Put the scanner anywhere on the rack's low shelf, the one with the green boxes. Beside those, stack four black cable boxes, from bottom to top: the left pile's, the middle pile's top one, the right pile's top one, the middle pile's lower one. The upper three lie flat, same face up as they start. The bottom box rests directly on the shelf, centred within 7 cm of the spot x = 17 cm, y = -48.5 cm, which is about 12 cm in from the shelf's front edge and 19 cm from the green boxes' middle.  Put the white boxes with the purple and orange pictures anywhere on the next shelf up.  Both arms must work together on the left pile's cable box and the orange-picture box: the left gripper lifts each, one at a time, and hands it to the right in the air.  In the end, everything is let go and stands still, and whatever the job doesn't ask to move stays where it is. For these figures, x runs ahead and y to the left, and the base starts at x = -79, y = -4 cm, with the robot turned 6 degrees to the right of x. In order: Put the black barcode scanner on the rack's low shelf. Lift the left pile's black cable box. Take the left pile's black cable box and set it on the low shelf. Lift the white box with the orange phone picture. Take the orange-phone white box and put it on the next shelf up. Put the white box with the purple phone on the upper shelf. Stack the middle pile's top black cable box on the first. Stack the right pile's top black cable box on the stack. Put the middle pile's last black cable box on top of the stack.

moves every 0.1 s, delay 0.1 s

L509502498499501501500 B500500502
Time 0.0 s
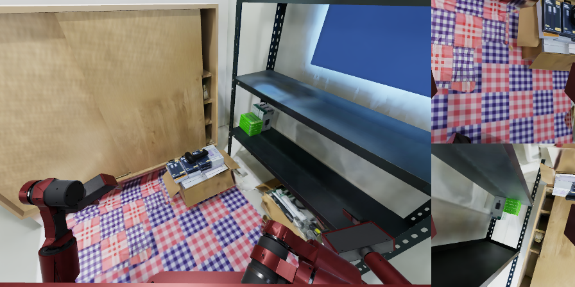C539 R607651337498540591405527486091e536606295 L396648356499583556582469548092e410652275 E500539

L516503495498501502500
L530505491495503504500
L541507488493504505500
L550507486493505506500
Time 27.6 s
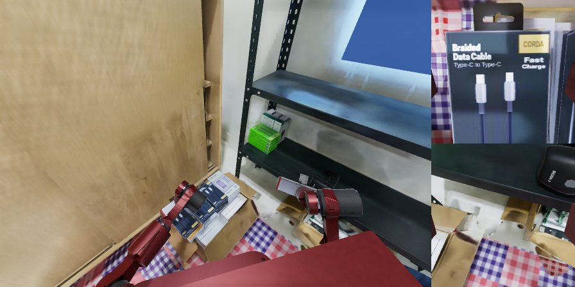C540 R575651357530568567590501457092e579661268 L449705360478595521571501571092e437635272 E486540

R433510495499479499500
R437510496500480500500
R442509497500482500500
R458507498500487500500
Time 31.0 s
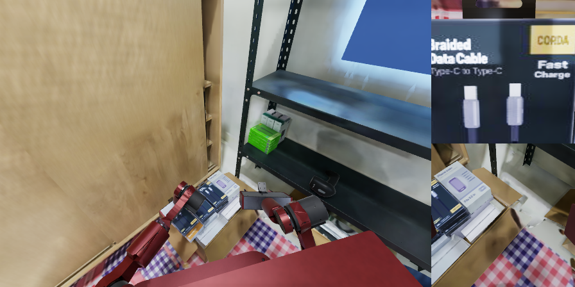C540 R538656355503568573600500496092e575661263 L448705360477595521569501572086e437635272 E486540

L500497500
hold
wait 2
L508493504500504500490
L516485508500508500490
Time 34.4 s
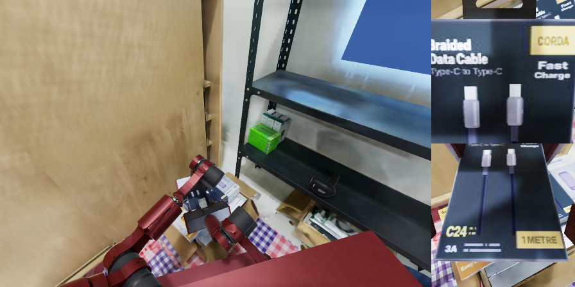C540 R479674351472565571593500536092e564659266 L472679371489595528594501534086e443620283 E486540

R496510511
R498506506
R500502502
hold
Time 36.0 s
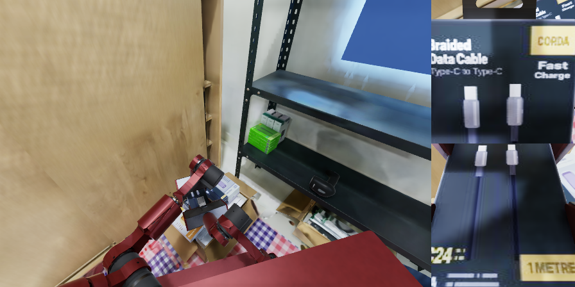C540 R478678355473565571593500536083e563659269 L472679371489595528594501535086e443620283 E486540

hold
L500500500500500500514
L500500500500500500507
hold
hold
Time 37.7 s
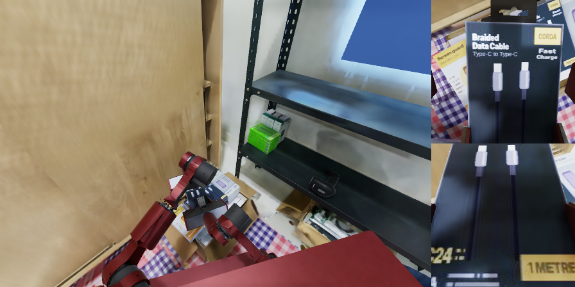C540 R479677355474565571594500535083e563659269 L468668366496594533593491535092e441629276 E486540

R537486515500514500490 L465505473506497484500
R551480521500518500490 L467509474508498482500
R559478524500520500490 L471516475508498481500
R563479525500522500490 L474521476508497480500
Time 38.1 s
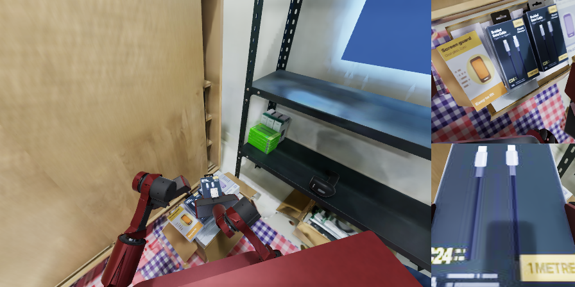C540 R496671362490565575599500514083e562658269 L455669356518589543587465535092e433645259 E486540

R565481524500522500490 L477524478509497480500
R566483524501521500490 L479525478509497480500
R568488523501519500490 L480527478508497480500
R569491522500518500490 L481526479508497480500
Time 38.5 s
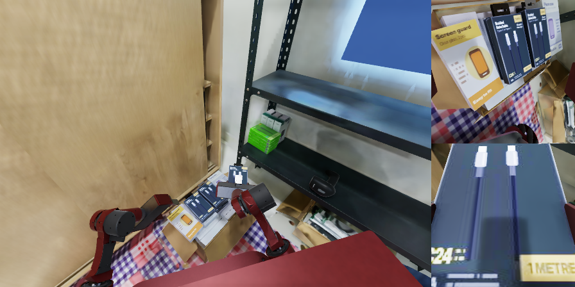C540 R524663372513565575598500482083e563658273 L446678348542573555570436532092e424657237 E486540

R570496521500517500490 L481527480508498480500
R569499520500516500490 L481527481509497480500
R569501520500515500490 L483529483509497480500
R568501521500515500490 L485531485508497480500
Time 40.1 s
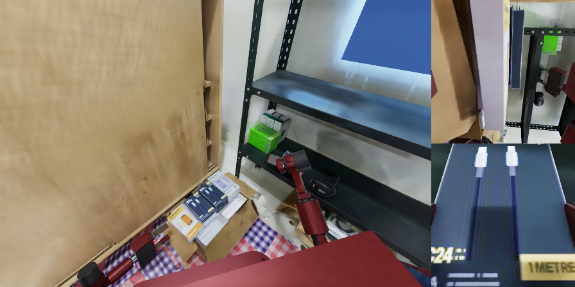C540 R591672408546564562581500441083e585655296 L439715343567512573508401509092e403662225 E486540

hold
R500500500500501500514 L500501500500500500493
R500500500500501500510 L500501500500500500493
L500500500500500500487
L500500500500500500487
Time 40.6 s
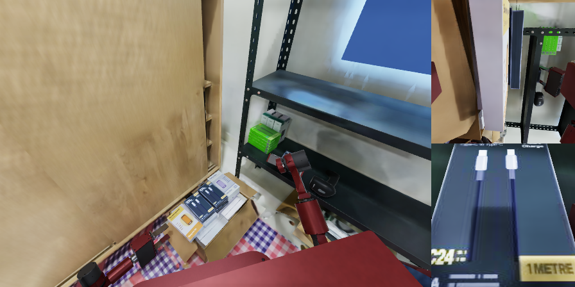C540 R591672408546564562580500440092e585655296 L439714343567512573508401508082e403662226 E486540

L500500500500500500487
L500500500500500500487
L500501500500500500487
L500501500500500500490
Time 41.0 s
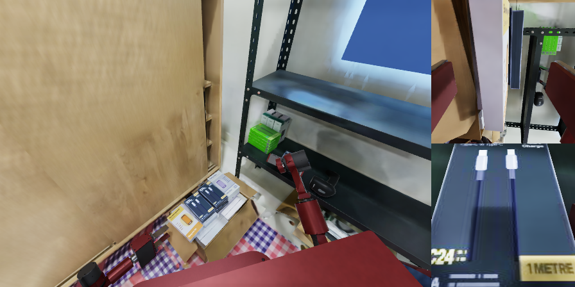C540 R591672408546564562580500440092e585655296 L439714343567512573508401508063e403662226 E486540

hold
hold
hold
hold
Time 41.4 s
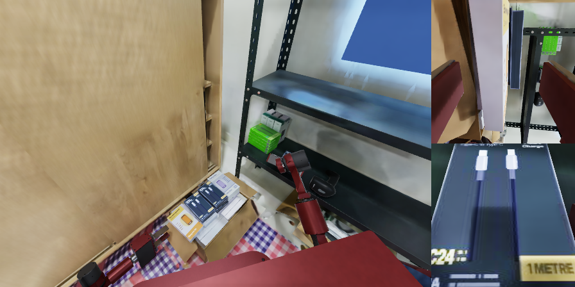C540 R591672408546564561580500440092e585655296 L439714343567512573508401508054e403661226 E486540

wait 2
R497493496 L507503505500499500500
R495485493 L513507510499498500500
R487481483 L516507513500498499500
R481480475 L517507515500498500500
R471483464500498500500 L515504516
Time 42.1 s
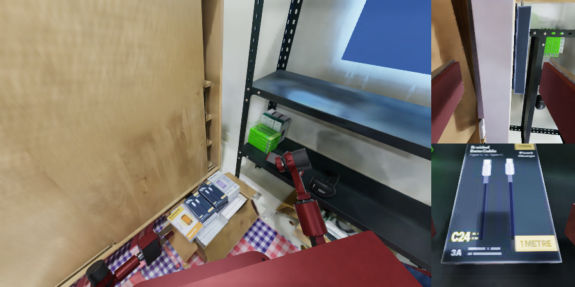C540 R587665403546564562580500440092e582655294 L445717347566512575508401509054e406661230 E486540

R465486455500497500500 L513502515
R460489451502489500500 L511502514
R457490450505482499500 L510502513
R455494448507474498500 L505500508
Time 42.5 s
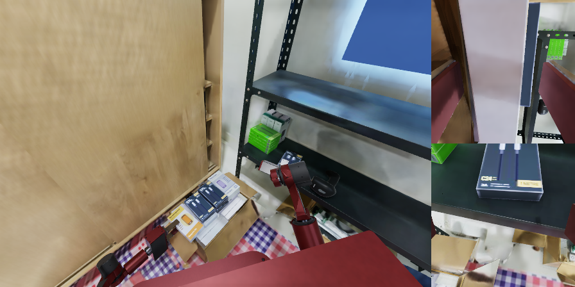C540 R572659385539562568586501449092e580659282 L450718352565512575508401509054e409659237 E486540

R453496449508468498500 L501499503
R457497450508467498500
R458497451508468498500
R469499464506476498500
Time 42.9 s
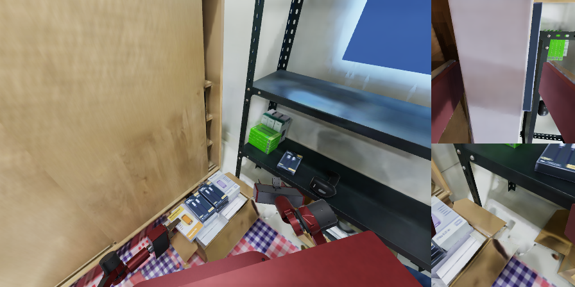C540 R552656364505552585600502493092e596663260 L451718354565512575508401509054e409658240 E486540

R480500476504483498500
R491500488502492499500
R498501496
hold
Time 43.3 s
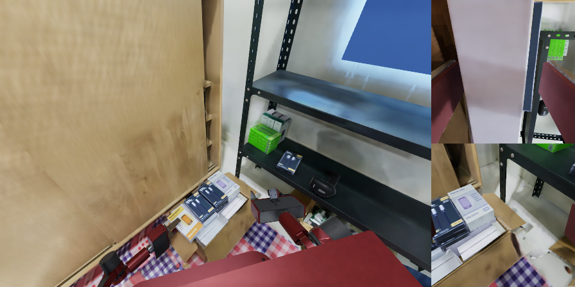C540 R544656355488548587599500514092e609661254 L451718354565512575508401509054e409658240 E486540

hold
hold
L500500500500500500460
L500500500500500500460
L501500500500500499470
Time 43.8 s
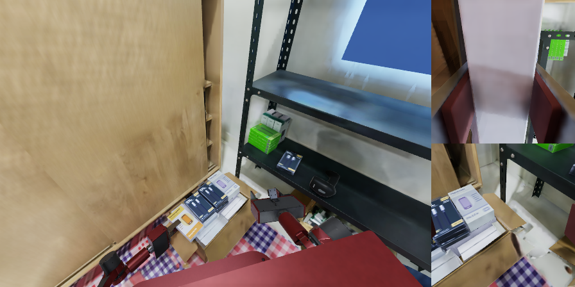C540 R544656355488548587599501514092e609661254 L451718354565512575508401509030e409658240 E486540

L501500500500500500470
L500500500500500500470
L500501500
hold
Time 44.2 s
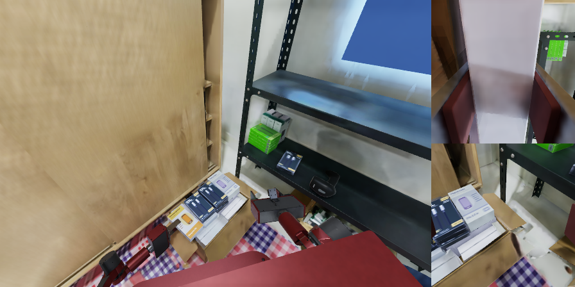C540 R544656355488548587599501514092e609661254 L451718354565512575508401509029e409658240 E486540

hold
hold
L499493499
L498487498
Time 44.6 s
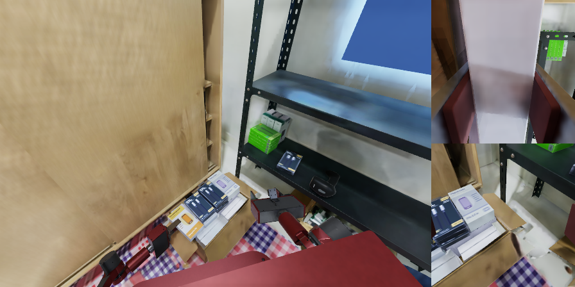C540 R544656355488548587599501514092e609661254 L451717354565512575507401509029e409658239 E486540

L498481496500500500472
L496475496500500500472
L497479496500500500473
L498484496
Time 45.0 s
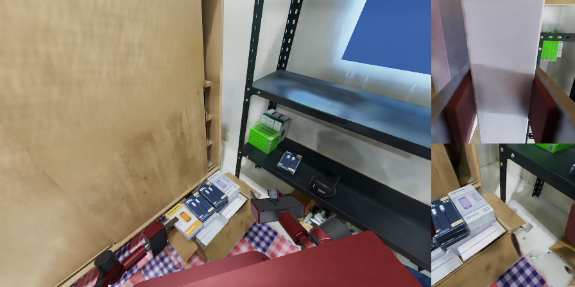C540 R544656355488548587599501514092e609661254 L449709353564512576508401510028e411660231 E486540

L499492498
hold
hold
hold
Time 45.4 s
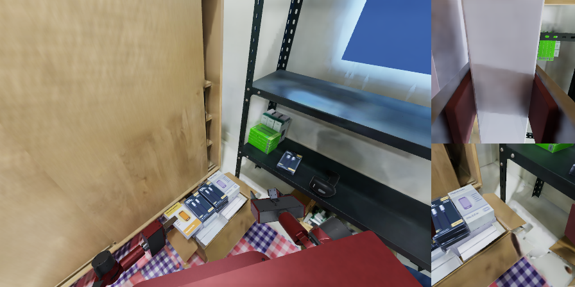C540 R544656355488548587599501514092e609661254 L449707352564512576508401510028e411661228 E486540

hold
R500500500500500500493 L501493498495500504490
R500500500500500500493 L501486497490500509490
R500500500500500500487 L503481494487501513490
R500500500500500500487 L501486496491500509490
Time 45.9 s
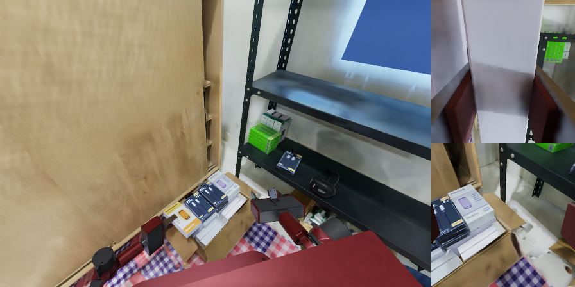C540 R544656355488548587599501514083e609661254 L449702352563526573515403521028e412661224 E486540

R500500500500500500487 L501484496489500512490
R500500500500500500489 L503476495482500515490
R500501500500500500495 L503469496481499517490
R490500495502495501500 L504469498480499518490
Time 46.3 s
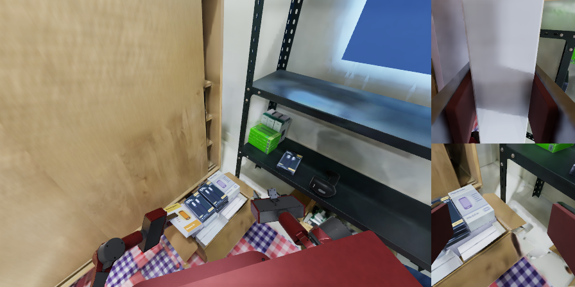C540 R544656355488548587599501514067e610661254 L450694349556553564533415541028e424659225 E486540

R480499489504490502500 L506467500480500517490
R465500480506483503500 L509465503480500517490
R454499474507477504500 L511464507480500518490
R450499472508475504500 L516462512480500518490
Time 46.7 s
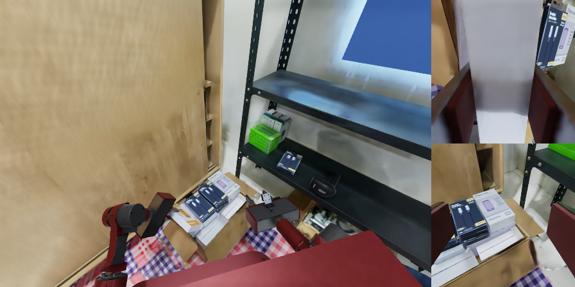C540 R532655349469540586594502533066e617659253 L452682348537583542553444564028e438649245 E486540

R450499472509475504500 L518460516480500517490
R450500472508475504500 L523457523480500517490
R450499473508475505500 L526456526479500518490
R453501485507480504500 L522462523484501514490
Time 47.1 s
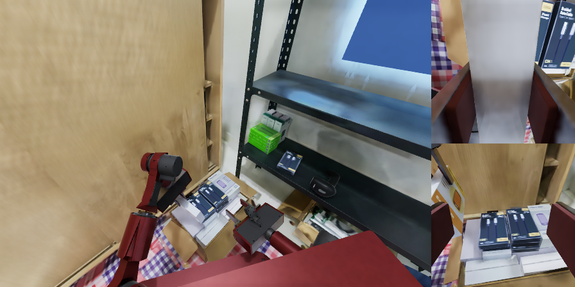C540 R510654337437527572576503565066e628656261 L461666355512598514562482576028e445628273 E486540

R455504497505485502500 L516470518489501510490
R465504508503493501500 L507485510495500505490
R476504515 L501493504
R488503509
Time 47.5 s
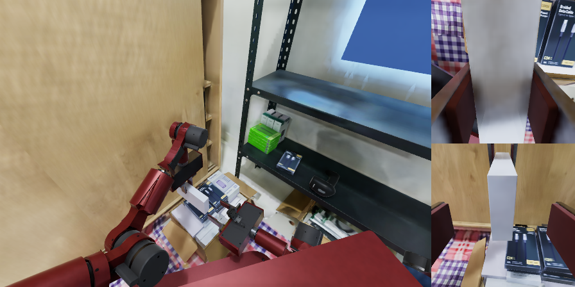C540 R494656337424521562563500577066e626656274 L466657360500600500564500577028e447608289 E486540

R496500503 Le495503502
Le495502502
hold
hold
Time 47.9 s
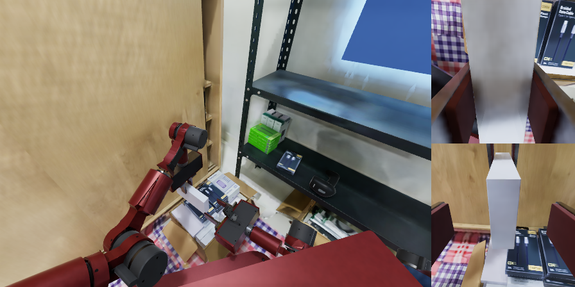C540 R492656338424521562563500577066e623657275 L466657360500600500563500577028e446608289 E486540

hold
hold
hold
hold
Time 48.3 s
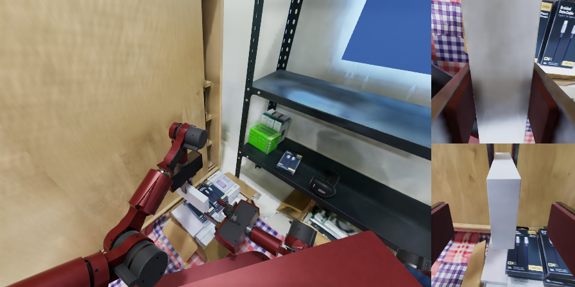C540 R492656338424521562563500577066e623657275 L466657360500600500563500577028e446608289 E486540

hold
R495503505
R489506510500499501500
R484507514
R482507516
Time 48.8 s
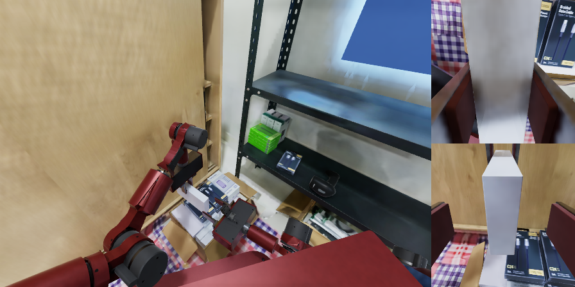C540 R489658341424521562563500578066e621657278 L466657360500600500563500577028e446608289 E486540

R481505516
R481504515
R483503513
R485503511
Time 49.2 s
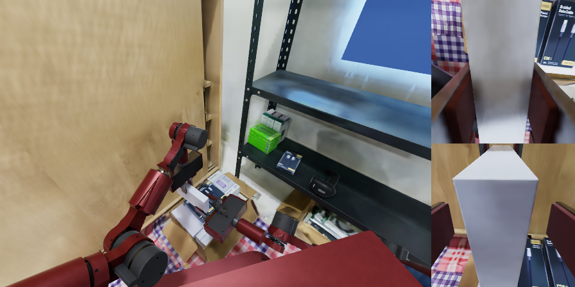C540 R482661348424521561563500578066e614658283 L466657360500600500563500577028e446608289 E486540

R492502506
R498500501
hold
hold
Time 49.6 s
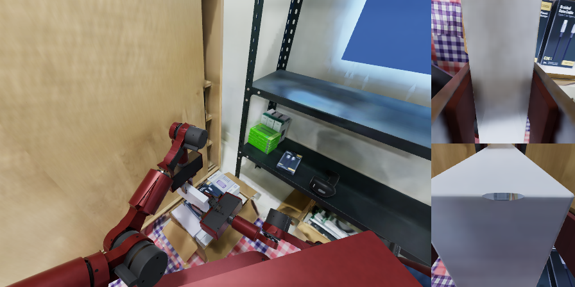C540 R479661350424521561563500578066e611658285 L466657360500600500563500577028e446608289 E486540

R500500501500500500460
R500500501500500500460
R500500500500500500460
R500501500500500500470
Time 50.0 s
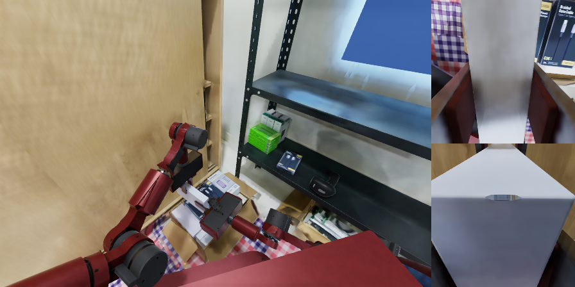C540 R479661350424521561563500578029e611658285 L466657360500600500563500578028e446608289 E486540

R500500500500500500473
R500500500500500500473
R500500500500500500473
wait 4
L500500500500500500532
L500500500500500500532
L500500500500500500520
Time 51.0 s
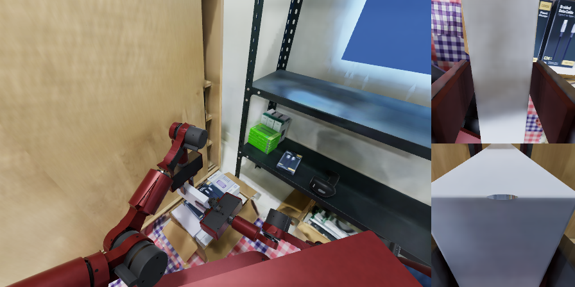C540 R479662350424521561563500578028e611658285 L466657360500600500564500577049e446608289 E486540

hold
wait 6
L500491500
L500482500
R510500502500502500490 L492476496
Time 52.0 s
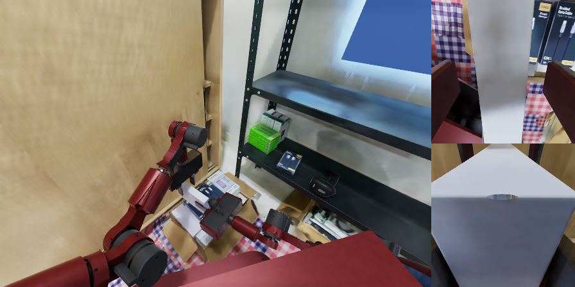C540 R479662350424521561563500578028e611658285 L466656360500600500564500577059e446608289 E486540

R521501504500505500490 L484473491
R539497507500510500490 L465483479
R553493509500514500490 L450492469e480536489
R556477512500518500490 L445505461502502503500e475548482
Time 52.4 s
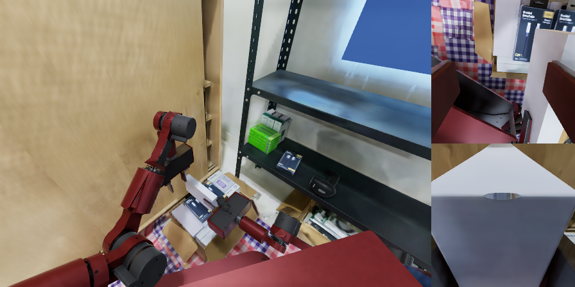C540 R490660352431520569571500571028e614659277 L456645354500600501564499577059e444612287 E486540

R553463514500521500490 L447510459505506506500
R544451515500521500490 L453519455508509509500
R538446515500522500490 L456525452511511511500
R535442515500522501490 L461528453511512511500
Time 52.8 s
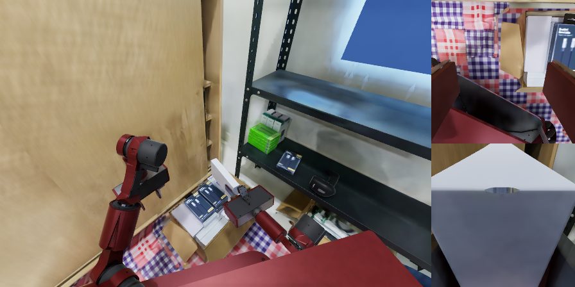C540 R510647357451521584586500550028e613661266 L436648340493599509570498571060e434630279 E486540

R534441515500521501490 L465527456510512510500
R533439514500521501490 L474520467507509508500
R531439512500520501490 L482514478505506506500
R529437510500518502490 L492506490503503503500
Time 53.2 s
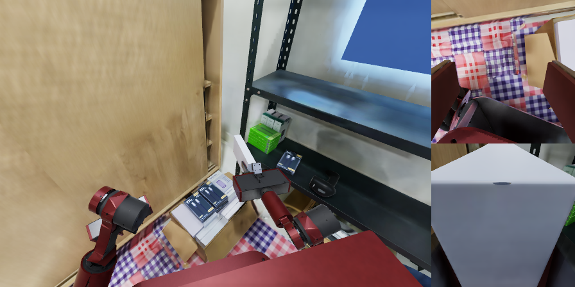C540 R527619364484522596599499517028e585661270 L421658321481595526581500558060e418650260 E486540

R528437509500518502490 L497503496e503503493
R526436507500517502490 Le508500497
R524434506501515501490
R522434504501513501490
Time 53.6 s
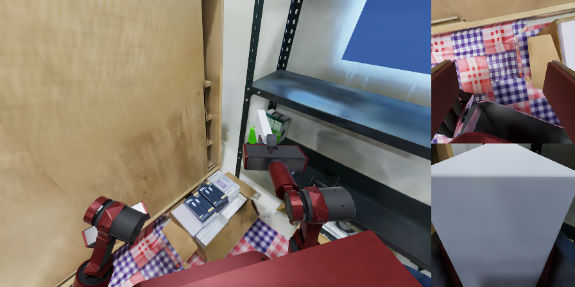C540 R539593368509522597600499491028e554651285 L419659320480594528582500557060e417653256 E486540

R520434502500513502490
R522434502500513502490
R523434502501512501490
R535448508501513501490
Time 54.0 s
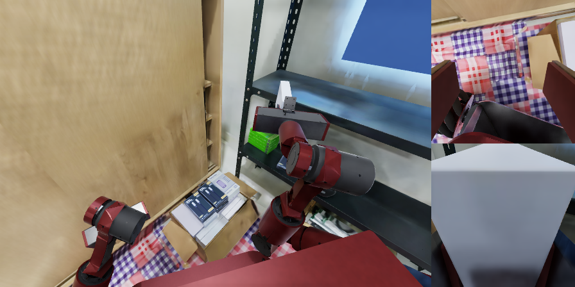C540 R548569370526522594596500474028e532631302 L419659320480594528582500557060e417653256 E486540

R545461514501514501490e489462526
R553483518500514500490e503483519 Le507499499
R554499521500513500490 Le507499498
R555507522500512500490
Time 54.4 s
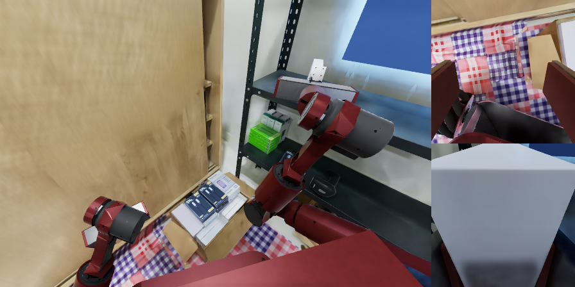C540 R569553376546521586588501453028e529615315 L419659320480594528583500556060e418653256 E486540

R555510522500512500490
R555510522500512500490e526509515
R555510522499512500490e526508514
R546512518500510500490
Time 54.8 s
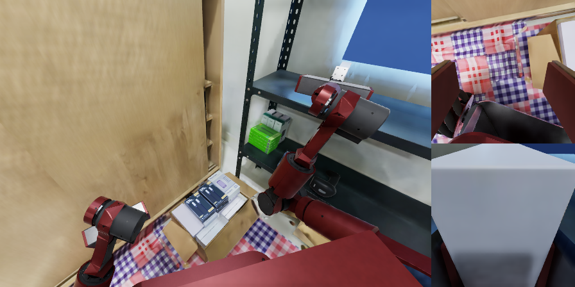C540 R589556384559521578580501439028e539618322 L419659320480594528583500556060e418653255 E486540

R538513515500508499490
R521515508499504499490
R507516502
R500510501
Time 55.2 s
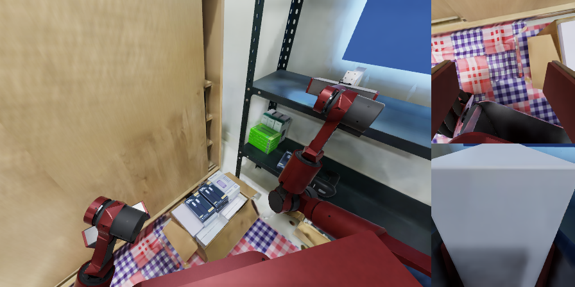C540 R605563390568522570572500431028e548623325 L419659320480594528582500557060e419653255 E486540

R500503500 Le505499499
Le505499499
hold
hold
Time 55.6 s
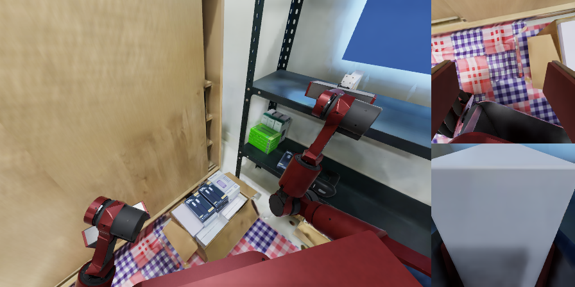C540 R605564390568522570572500431028e549625323 L419659320480594528583500556060e419652255 E486540

hold
R500500500500500500540
R500500500500500500540
R500500500500500500537
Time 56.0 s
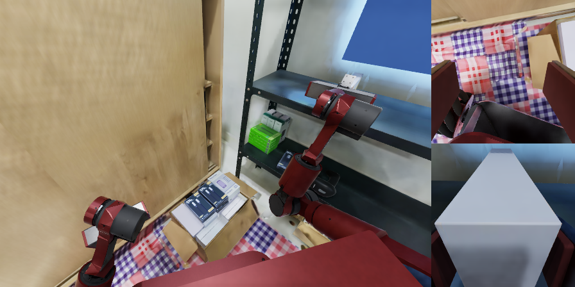C540 R605564390568522570572500431040e549625323 L419659320480594528582500557060e419652255 E486540

R500501500500500500510
hold
hold
hold
